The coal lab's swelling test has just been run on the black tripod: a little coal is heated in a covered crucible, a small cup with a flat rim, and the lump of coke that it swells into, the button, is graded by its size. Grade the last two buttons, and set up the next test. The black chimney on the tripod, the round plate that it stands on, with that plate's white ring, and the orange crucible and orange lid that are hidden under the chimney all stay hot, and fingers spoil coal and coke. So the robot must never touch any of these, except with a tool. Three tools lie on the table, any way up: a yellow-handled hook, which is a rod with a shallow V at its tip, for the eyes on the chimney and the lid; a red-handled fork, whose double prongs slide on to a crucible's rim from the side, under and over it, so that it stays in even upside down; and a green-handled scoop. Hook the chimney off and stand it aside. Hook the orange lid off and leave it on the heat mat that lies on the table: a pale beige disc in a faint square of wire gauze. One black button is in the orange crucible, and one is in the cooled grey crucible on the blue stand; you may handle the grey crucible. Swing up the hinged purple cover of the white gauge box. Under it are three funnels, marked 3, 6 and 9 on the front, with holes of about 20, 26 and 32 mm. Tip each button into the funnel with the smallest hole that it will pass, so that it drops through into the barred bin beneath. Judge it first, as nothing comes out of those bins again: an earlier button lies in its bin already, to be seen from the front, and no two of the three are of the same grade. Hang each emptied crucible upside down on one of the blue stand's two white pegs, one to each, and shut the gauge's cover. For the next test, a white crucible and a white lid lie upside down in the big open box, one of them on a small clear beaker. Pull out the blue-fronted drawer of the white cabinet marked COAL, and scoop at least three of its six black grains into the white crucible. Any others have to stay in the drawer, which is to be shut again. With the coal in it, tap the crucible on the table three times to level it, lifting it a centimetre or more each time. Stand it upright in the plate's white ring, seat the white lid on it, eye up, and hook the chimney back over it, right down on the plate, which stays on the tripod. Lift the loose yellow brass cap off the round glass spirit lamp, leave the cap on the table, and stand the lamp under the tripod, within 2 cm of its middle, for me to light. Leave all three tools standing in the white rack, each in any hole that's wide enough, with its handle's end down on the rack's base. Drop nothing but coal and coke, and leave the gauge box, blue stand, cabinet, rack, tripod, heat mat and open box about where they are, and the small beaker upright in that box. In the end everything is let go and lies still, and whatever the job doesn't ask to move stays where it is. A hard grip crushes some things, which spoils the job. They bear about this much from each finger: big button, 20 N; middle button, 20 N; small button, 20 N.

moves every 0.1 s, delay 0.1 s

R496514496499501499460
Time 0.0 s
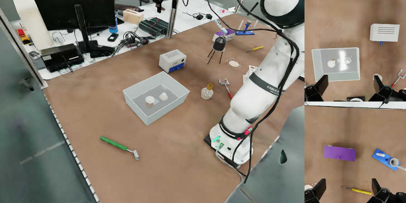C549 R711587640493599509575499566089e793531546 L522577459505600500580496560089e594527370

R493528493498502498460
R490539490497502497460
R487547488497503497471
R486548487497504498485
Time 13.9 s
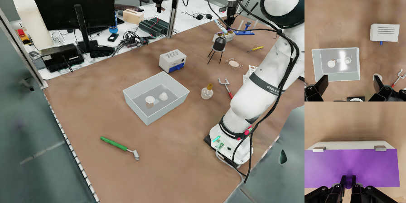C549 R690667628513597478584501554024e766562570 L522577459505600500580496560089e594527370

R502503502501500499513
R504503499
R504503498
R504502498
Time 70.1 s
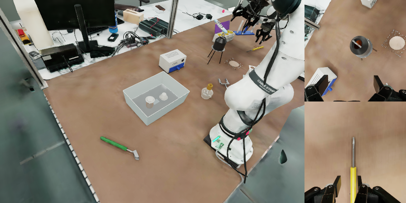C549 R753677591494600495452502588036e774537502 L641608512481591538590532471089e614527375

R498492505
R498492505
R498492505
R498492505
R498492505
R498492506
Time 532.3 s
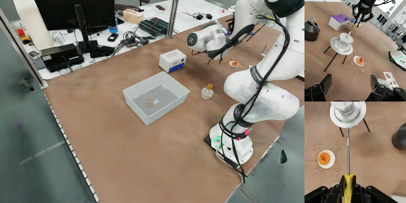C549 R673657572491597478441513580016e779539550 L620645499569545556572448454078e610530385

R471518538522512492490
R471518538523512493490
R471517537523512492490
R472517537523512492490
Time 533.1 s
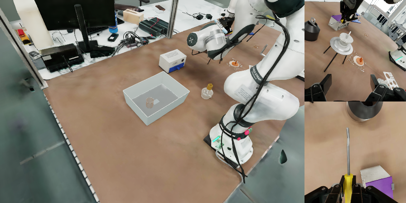C549 R665666591508598520462484591016e762549548 L620645499569545556572448454078e610530385

R471506514512505496490
R473503507508502497490
R475500503506501498490
R479498502505500499490
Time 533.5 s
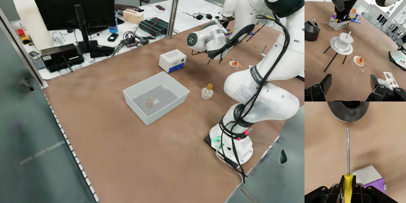C549 R659669595514595529467477591016e754557547 L620645499569545556572448454078e610530385

R481498501504500499490
R483498500503500499490
R484498499503499499490
R483498497503499500490
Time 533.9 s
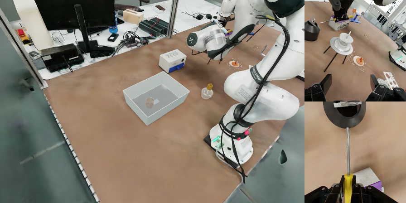C549 R656668595515594530467476591016e752560547 L620646499569545556572448454078e610530385

R484499496503499500490
R487499497
R490499498
R492499500
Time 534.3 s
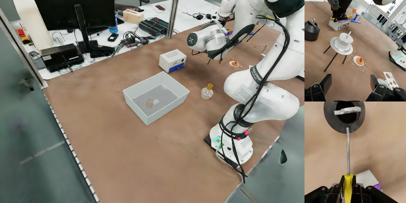C549 R653668594514594530467476591016e750562546 L620646499569545556572448454078e610530385

R493499500
R493499500
R493499500
R494500500
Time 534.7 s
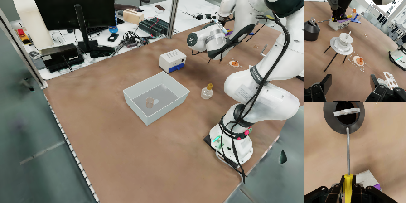C549 R653668594514594531467475591016e750562546 L620646499569545556572448454078e610530385

R495500500
R496500500
R496500500
R496499500
R496499500
R496499500
R496499500
R496499500
R496500500
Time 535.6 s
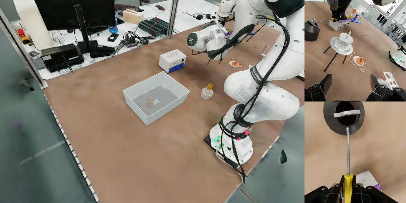C549 R652668594514594532467475591016e750562546 L620646499569545556572448454078e610530385

R497500500
R498501501
hold
hold
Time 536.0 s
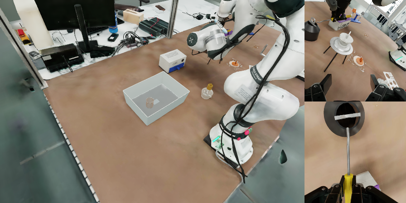C549 R651668594515593532467474591016e749563545 L620646499569545556572448454078e610530385

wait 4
R498500500
R497500500
R495500500
R494500500
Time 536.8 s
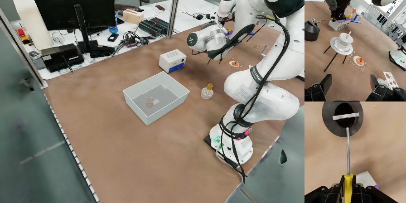C549 R651668594515593533467473591016e748564545 L620645499569545556572448454078e610530385

R495501500
R496501499
R498501499
hold
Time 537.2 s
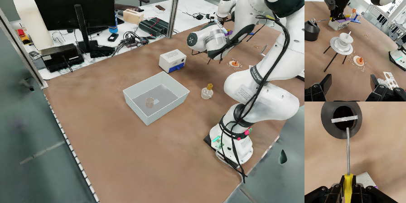C549 R650668594515593533467473591016e748565545 L620645499569545556572448454078e610530385

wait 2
R497499498
R495498497
R493498496
R492498496
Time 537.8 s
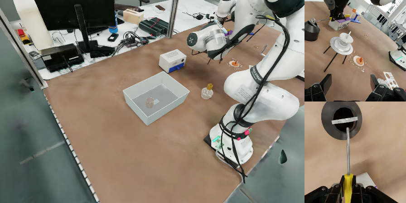C549 R649668594515593533467473590016e747565545 L620645499569545556572448454078e610530385

R491499496
R491499496
R491499496
R491499496
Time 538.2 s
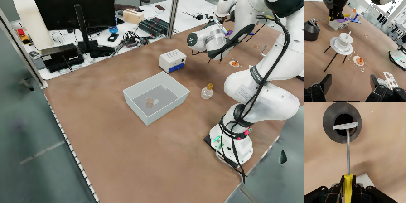C549 R647667593515593533467473590016e746567544 L620645499569545556572448454078e610530385

R491499496
R491499496
R491499495
R491499495
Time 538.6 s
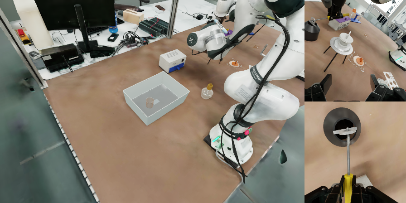C549 R645666592515593534467472590016e745569544 L620645499569545556572448454078e610530385

R493500496
R496501497
R498501498
R499501498
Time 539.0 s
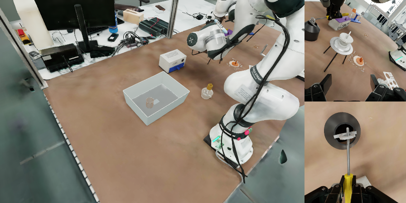C549 R643666592515593534467472590016e744570543 L620645499569545556572448454078e610530385

hold
R499501498
R499501498
R500501498
R500501498
R500501498
R500501498
R500501498
R500501498
R500501498
R500501498
R500501498
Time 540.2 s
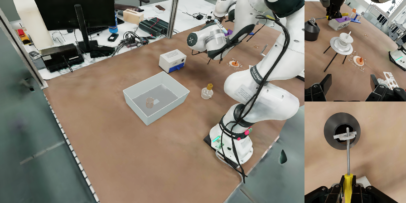C549 R643666591515593534467472590016e744571543 L620645499569546556572448454078e610530385

hold
hold
hold
hold
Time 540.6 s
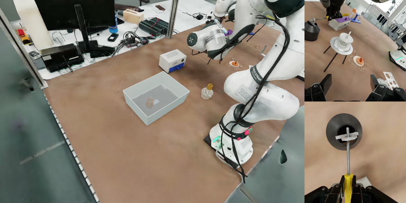C549 R643666591515593533466473590016e744571543 L620645499569546556572448454078e610530385

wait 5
R500498499
R500496500
R500493500
R501491500
R501488499
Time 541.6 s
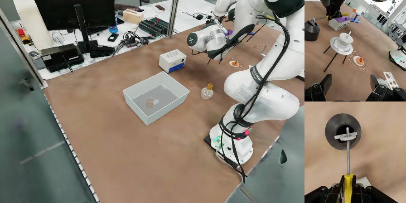C549 R642666591514593533467474590016e744571544 L620646499569546556572448454078e610530385

R502486499
R503480499
R503475498
R503470498
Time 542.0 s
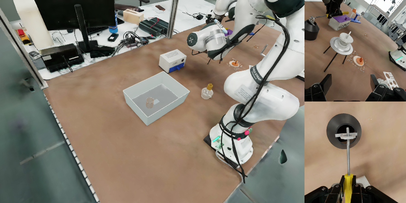C549 R642663592514593533467474590016e744570544 L620646499569546556572448454078e610530385

R504466497
R503461495500494501490
R502458493500488501490
R503458491500482500490
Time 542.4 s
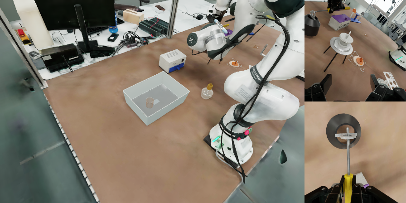C549 R641654592512594533463474589016e746567543 L620646499569546556572448454078e610530385

R505459490500477500490
R506462491500474500490
R507463492501473500490
R508464493502472500490
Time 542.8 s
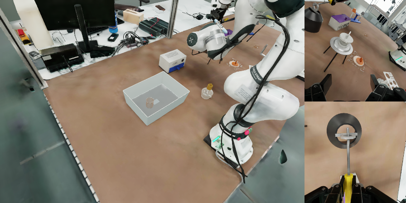C549 R639643590505595532443476579016e750560542 L620646499569546556572448454078e610530385

R508464494503472501490
R507464493504471501490
R508465493504471501490
R508466492504471500490
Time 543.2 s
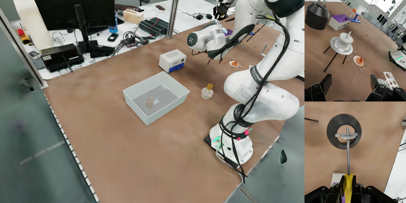C549 R638633588495595531424476560016e757552542 L620646499569546556572448454078e610530385

R508466492504472500490
R507467491504472501490
R506468490503472501490
R506469488503472501490
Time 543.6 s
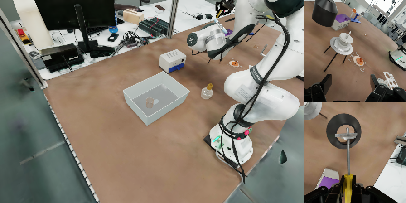C549 R637625587487594530411475539016e762547542 L620645499569546556572448454078e610530385

R506470486502472501490
R504469483501472501490
R504469481501472501490
R503475481501477501490
